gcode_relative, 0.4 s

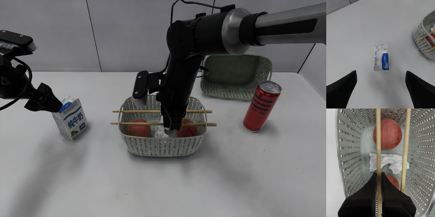R 339 -29 91, 7 14 -99, 100 0 7, 5. L 345 254 152, 43 -24 -87, -48 -88 0, 85. Camera 6 -13 446, 73 -1 -68, 0 -100 2

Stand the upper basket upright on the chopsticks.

T1 G91 G1 X-0.7 Y-0.6 Z6.9 A-0.4 B0.1 C0.0 S17.2
T2 G91 G1 X0.0 Y0.0 Z0.0 A0.0 B0.0 C0.0 S84.6
